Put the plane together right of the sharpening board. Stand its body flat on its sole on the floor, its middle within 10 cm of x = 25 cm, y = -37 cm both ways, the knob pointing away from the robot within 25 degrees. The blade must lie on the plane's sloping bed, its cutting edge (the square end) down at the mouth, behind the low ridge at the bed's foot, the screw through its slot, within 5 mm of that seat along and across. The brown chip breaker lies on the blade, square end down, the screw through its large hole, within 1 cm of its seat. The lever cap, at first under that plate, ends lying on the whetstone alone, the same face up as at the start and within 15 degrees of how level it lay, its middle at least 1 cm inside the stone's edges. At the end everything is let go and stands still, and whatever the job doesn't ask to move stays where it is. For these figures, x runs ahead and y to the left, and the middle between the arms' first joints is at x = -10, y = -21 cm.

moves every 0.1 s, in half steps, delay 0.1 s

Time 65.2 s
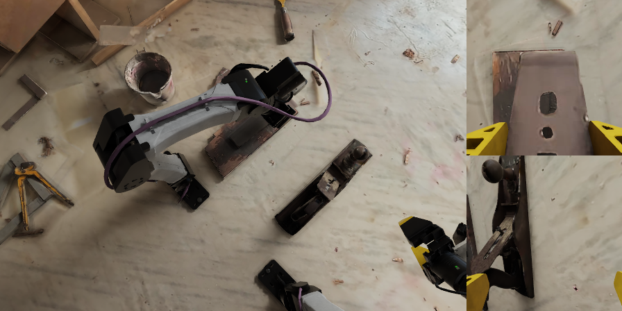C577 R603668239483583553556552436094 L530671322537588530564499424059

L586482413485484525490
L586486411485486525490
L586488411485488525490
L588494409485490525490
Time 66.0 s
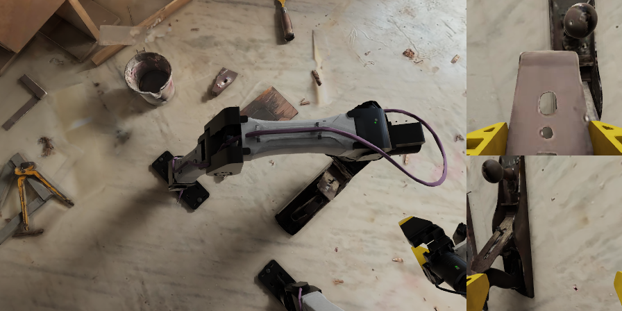C577 R603668239483583553556552436094 L569669288521597514564497423059

L531542440490496518490
L504546458494496520490
L488544473498496521490
L479528489499496517490
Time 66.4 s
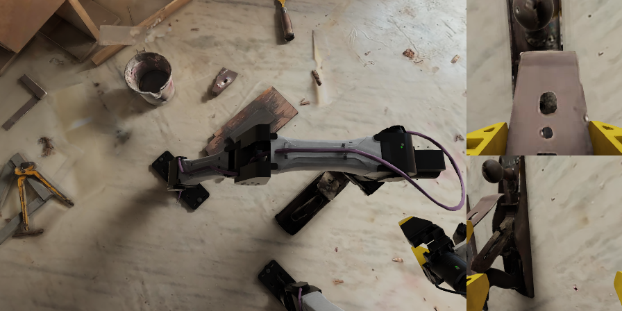C577 R603668239483583553556552436094 L577676278515598508565496424059

L482514501501496513490
L486510505501498510490
L487510507501498510490
L487508507503498509490
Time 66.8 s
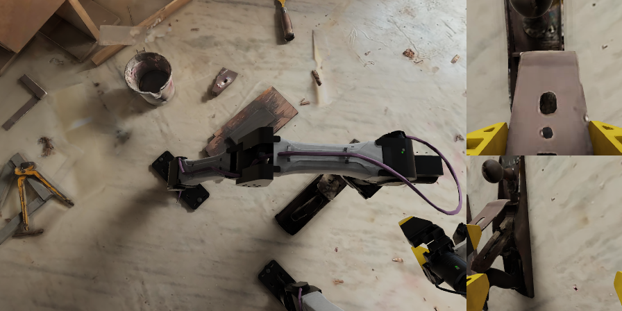C577 R603668239483583553556552436094 L576677276513599508566497425059

L487510507503498509490
L487510507503498509490
L487508507503500509490
L487510507503500509490
L487508507503500509490
L487510507503500509490
L487508507503500509490
L487508507503500509490
L487508507503500509490
L488508508503500509490
L488508508503500509490
L490508507503500509490
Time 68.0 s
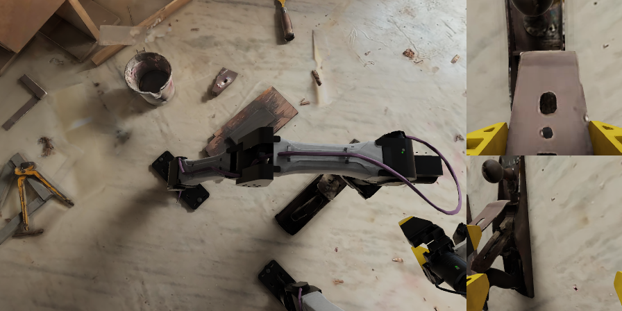C577 R603668239483583553556552436094 L575677276512599507566498425059

L493508507501500507490
L493508507503500506490
L494504505
L496502507
